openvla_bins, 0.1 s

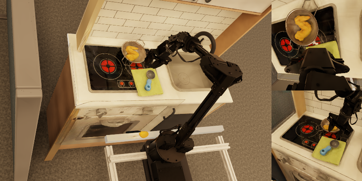R 55 -98 1087, -63 44 64, 77 31 56, 30. Camera 864, 40 -46 -80

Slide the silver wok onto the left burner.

128 120 133 132 114 127 142
